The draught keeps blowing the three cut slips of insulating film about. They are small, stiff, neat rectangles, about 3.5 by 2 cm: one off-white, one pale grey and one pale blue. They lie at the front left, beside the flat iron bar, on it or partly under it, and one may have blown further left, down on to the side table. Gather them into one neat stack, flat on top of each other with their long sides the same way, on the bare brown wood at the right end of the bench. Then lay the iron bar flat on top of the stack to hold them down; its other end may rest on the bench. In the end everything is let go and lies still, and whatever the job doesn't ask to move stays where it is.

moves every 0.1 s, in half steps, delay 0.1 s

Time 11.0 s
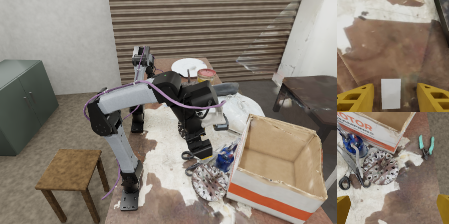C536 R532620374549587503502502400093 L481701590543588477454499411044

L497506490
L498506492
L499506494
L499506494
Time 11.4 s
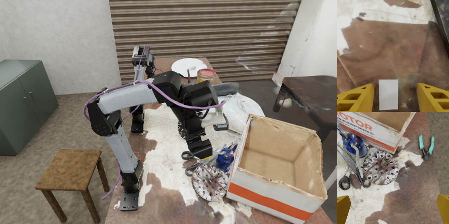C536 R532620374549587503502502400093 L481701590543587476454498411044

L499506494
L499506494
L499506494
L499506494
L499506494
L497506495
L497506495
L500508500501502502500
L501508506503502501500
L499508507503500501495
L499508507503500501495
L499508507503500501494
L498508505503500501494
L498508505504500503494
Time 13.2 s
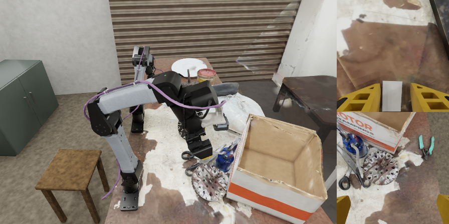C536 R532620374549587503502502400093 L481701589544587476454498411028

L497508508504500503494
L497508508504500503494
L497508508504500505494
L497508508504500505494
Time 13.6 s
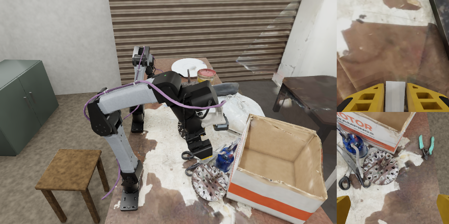C536 R532620374549587503502502400093 L481701589544586476454498411021

L495508509504500505495
L497508508504500505495
L497506508504500505507
L497502508
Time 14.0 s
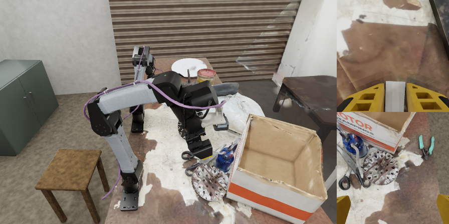C536 R532620374549587503502502400093 L481701589544586476454498411020

L497502508
L497502508
L497502508
L497502508
L497502508
L497502508
L497502508
L497502508
L497502508
L497502508
L495502509
L495502509
L495502509
R491498473500506500500 L497482508503500501500
R485496445502514499500 L497462508
R474494415502524499500 L497438508501500497500
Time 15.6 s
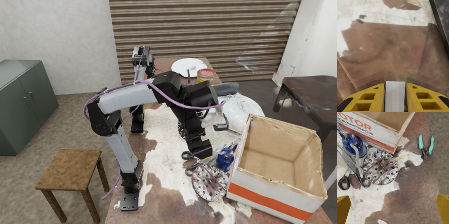C536 R532620372549587501500501400093 L481701589544587476454498411020

R469492404504530500500 L500412509
R465490406504530500500 L510392497505500491500
R466488407504530500500 L516382483508500489500
R467490409504530500500 L527378449510502488500
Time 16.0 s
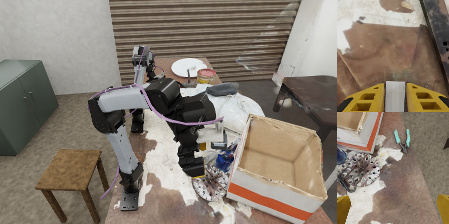C536 R527620353549587490479501402093 L480696588541587472454494412020

R469490408504532500500 L538370424514504487500
R471492416504528498500 L550378393514510489500
R475490425504526498500 L565394377513514489500
R483490446504516498500 L570414366513518489500
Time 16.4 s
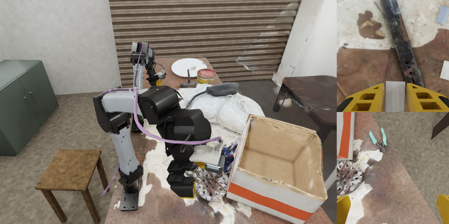C536 R522619336545587480459501409093 L482685574539587471451493413020

R490490461503506496500 L569428367514518489500
R494494483 L565438368516516488500
R496494497505496497500 L563444374520516486500
R503492505505494497500 L561448375522516485500
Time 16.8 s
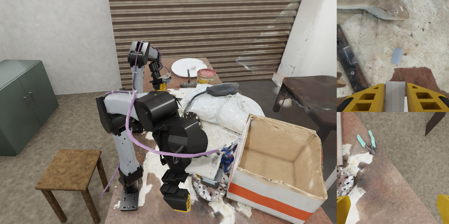C536 R520619329543587477452500412093 L490679547533587463440490421020

R503494507505496497500 L559452374519514484500
R502496508505496497500 L554456369518514482500
R500498509505498497500 L551460366515512481500
R499496507 L546462362513510480500
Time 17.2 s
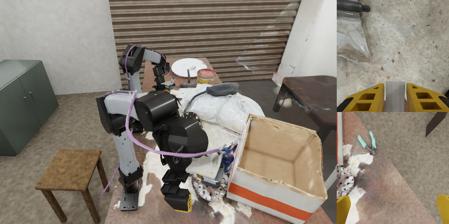C536 R520618328544587477453500412093 L495676523526589463429492430020

R499498507 L543462359510508480500
R499498507 L537466357506506481500
R499498507 L535468356504504480500
R499498507 L534470355502502481500
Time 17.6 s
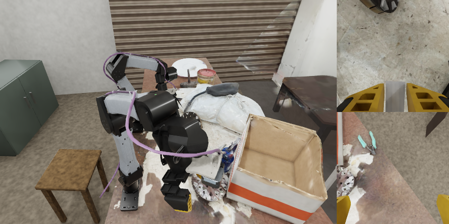C536 R520618328544587477453501412093 L496675497519591464419494442020

R499498507 L535470352499500480500
R499498507 L541468347496496478500
R499498507 L544466343491494478500
R500496504 L554464336489492477500
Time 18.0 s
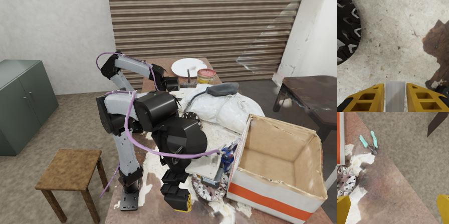C536 R520618329545587479454503411093 L493676473512594467411495455020

L559462329485494478500
L566454316480496477500
L571442303473500473500
L569436293468504471500
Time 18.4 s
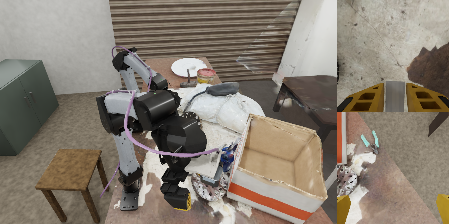C536 R520618330545587480454503411093 L494681452506597475408496460020

L563436287468508475500
L556442286467506478500
L553442288466502481500
L548446288467498483500
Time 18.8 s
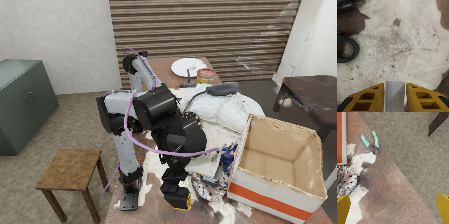C536 R520618330545587480454503411093 L499682426508596475406499466020

L544450288466496485500
L540460289466496485500
L535470294465496488500
L533482302465496488500
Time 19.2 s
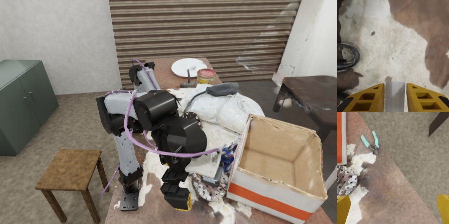C536 R520618329545587480454503411093 L503685399511596473406502466020

L531490307466498490500
L527496322466498490500
L524498335467500492500
L519498360469500491500
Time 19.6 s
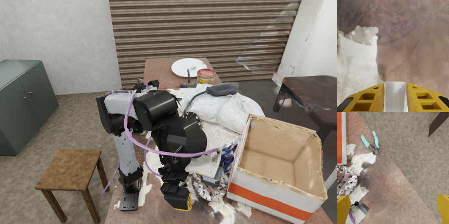C536 R520618329545587480454503411093 L507694376514595471406502465020

L516494372470500492500
L512488392471502492500
L510486402472502493500
L504492422478502495500
